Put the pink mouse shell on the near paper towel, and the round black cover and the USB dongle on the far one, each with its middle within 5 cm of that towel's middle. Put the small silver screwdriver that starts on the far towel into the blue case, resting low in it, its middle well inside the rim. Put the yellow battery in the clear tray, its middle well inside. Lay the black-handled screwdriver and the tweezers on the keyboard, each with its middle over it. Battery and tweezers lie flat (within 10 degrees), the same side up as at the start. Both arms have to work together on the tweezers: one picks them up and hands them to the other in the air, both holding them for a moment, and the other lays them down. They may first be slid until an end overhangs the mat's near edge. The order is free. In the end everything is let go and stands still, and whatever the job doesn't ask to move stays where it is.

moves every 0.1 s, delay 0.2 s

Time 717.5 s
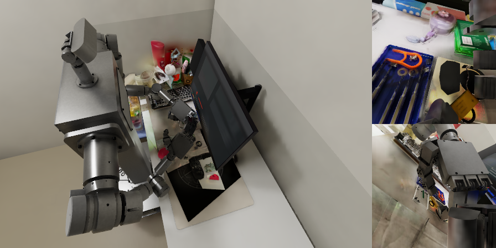C555 R491707386475537589406513468109e423696286 L508736423522591536592493461033e394700462

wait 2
L496497498500503500500
L493496496500506500500
L493496496500506500500
L494498496500509500500
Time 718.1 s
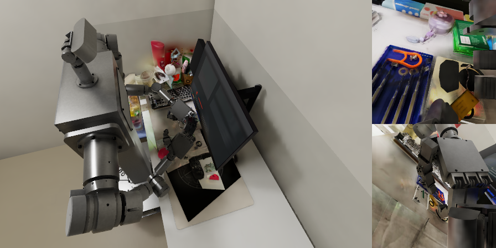C555 R491707386475537589406513468109e423696286 L507736423523591536591493459033e394700463

L494499496500512500500
L496500497500510500500
L496500497500509500500
L496500497500510500500
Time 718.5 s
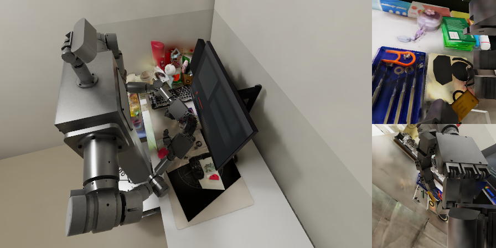C555 R491707386475537589406513468109e423696286 L504734421527591532585493447033e396700468

L496499497500509499500
L497499498500507500500
L497500498500507500500
L497500498500507500500
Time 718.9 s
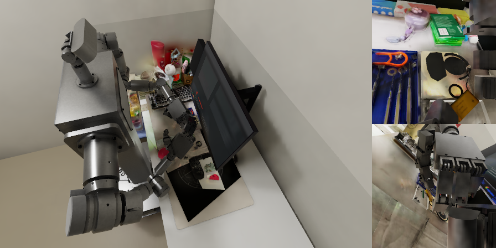C555 R491707386475537589406513468110e423696286 L502734420532591528576493435033e401699473

L497499498500506500500
L498499499500505500500
L498500498500505500500
L498500498500505500500
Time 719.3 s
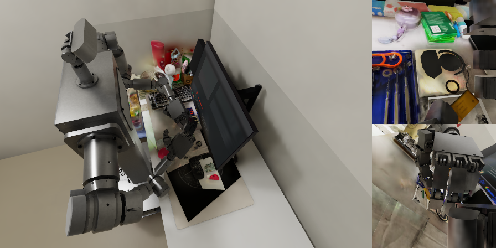C555 R491707386475537589406513468110e423696286 L501734419534591525570493429033e404699475

L499500499500503500500
L499500500500502500500
L498501499
L498501499500502500500
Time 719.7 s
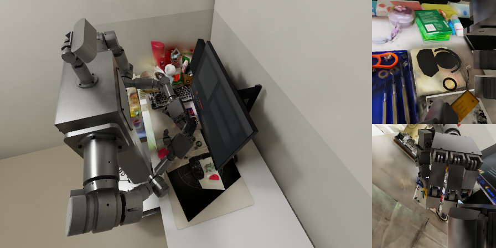C555 R491707386475537589406513468110e423696286 L500734418536591522565493425033e406698476

L498501499500503500500
L498500499
L498501499500502500500
L498501499500503500500
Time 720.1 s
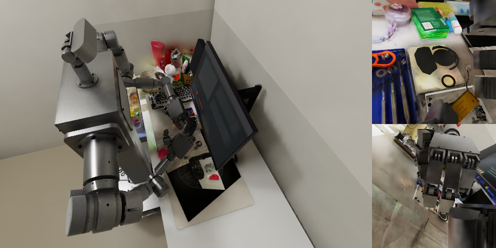C555 R491707386475537589406513468110e423696286 L499735418536591521563493423033e407698477

L499501499
L499501499500502500500
hold
hold
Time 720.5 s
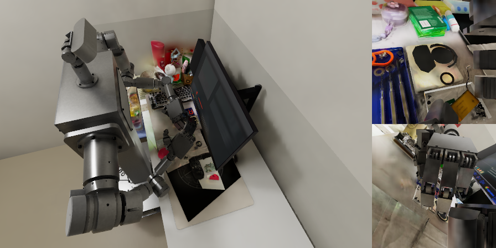C555 R491707386475537589406513468110e423696286 L499735417537591520560493421033e408697477

hold
hold
L500501500
L500502500
L500503500
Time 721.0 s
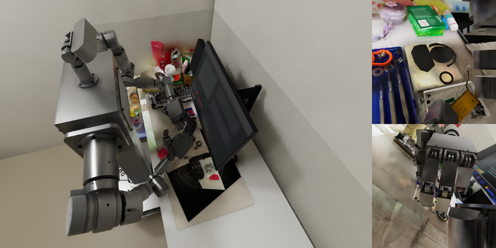C555 R491707386475537589406513468110e423696286 L498735417537591520560493420033e409697477

L500503500
L500502500500500500510
L500501500500500500510
L500500500500500500505
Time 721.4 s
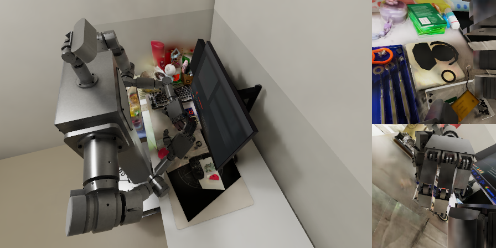C555 R491707386475537589406513468110e423696286 L499737418537591520560493420034e409697477

hold
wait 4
L500499500500500500509
L500497500500500500509
L499492501500500500512
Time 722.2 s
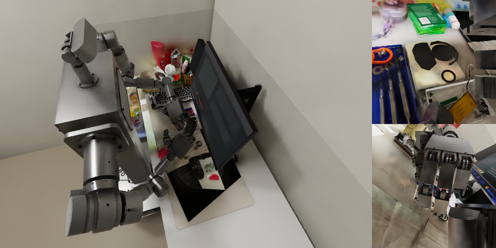C555 R491707386475537589406513468110e423696286 L499737418537591520560493420040e409697477

L498488501500500500509
L498487501
L498487501
L499493501
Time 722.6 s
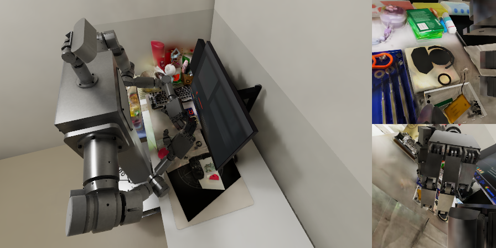C555 R491707386475537589406513468110e423696286 L498733417537591519559493420053e408697478

hold
hold
hold
R501499494
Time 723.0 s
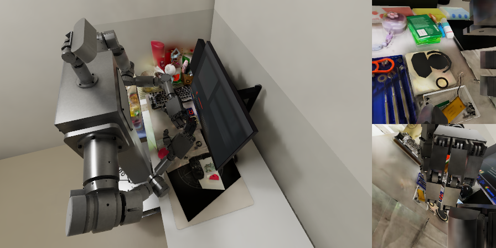C555 R491707386475537589406513468110e422696285 L497730417538591519559493420053e408697479

R503498488
R504498487
R503497486
R503498486
R503499487
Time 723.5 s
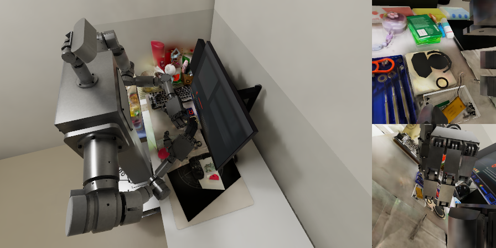C555 R492705382476537590406514469110e422696283 L497730417538591519559493420053e408697479

R503499491
R503499490 L500499498499498501500
R503499487 L499499497498496502500
R503500486 L498500496498495502500
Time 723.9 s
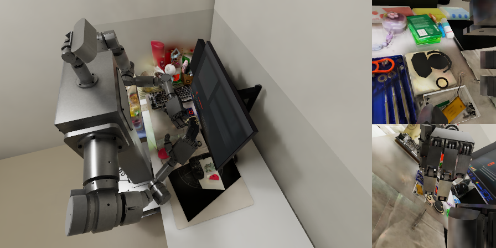C555 R494705377476537590406514469110e421696279 L498730417537591520560493420053e408697479

R504500487 L499500496498496502500
R504499487 L499500496498496503500
R503499486 L499499496498495503500
R502500490e496498498 L499499497498497501500
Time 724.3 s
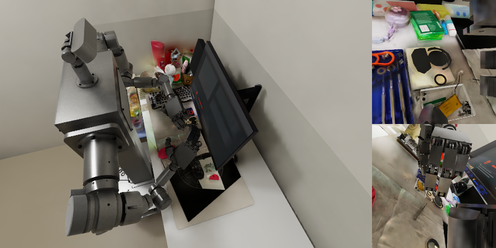C555 R495704371476537590406514469110e421697275 L497730416532593519565493424053e405698477

R503501491e496498500 L499500497498497501508
R504501488 L499500496498496503508
R503500486 L499499496498496503500
R503500486 L499499496498496502500
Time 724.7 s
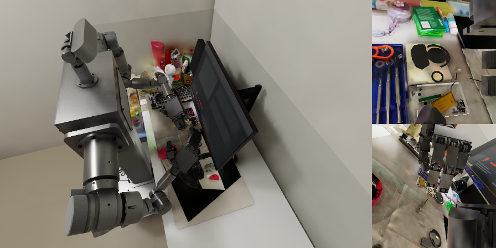C555 R496705366475537589406513469110e420696273 L497730415528594518569493428058e403699475

R504501486 L499500496498495502500
R504501486 L499500496498495503500
R502500491 L500500497498497502500
R502500491 L500500497498497501500
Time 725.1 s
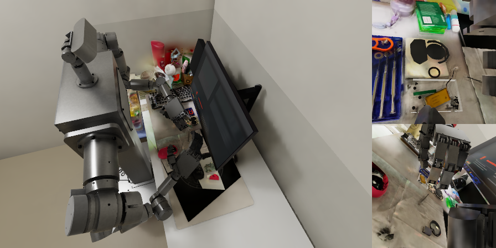C555 R498705361475537590406513469110e420696269 L496730413524595517574493433060e401699473

R503501488e497498499 L499499496498496502500
R504501487e497498499 L498499496498496503500
R504501487 L499500496498496502500
R503501486 L499500496498496502500
